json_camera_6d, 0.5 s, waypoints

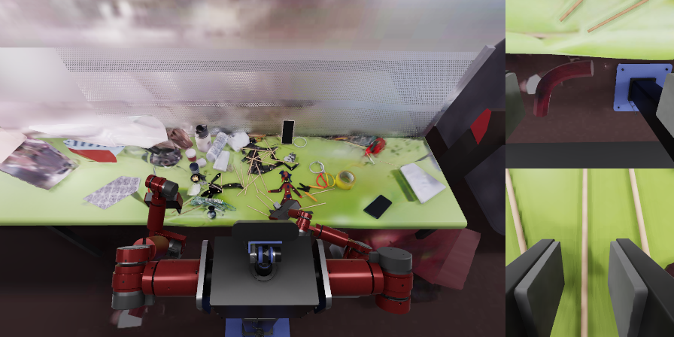R 115 223 1414, -43 5 90, 73 -56 39, 25. L -402 204 1289, 2 55 83, 100 -1 -1, 78. Camera 1314, 0 -57 -82
{"right": {"position": [0.115, 0.223, 1.414], "rotation": [-0.524, -0.827, -0.203, 0.733, -0.560, 0.386], "gripper": 0.025}, "left": {"position": [-0.402, 0.204, 1.289], "rotation": [-0.003, -0.834, 0.551, 1.000, -0.012, -0.012], "gripper": 0.078}}

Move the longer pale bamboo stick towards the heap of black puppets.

{"right": {"position": [0.115, 0.228, 1.421], "rotation": [-0.524, -0.827, -0.202, 0.733, -0.559, 0.387], "gripper": 0.024}, "left": {"position": [-0.402, 0.204, 1.289], "rotation": [-0.003, -0.834, 0.551, 1.000, -0.012, -0.012], "gripper": 0.078}}
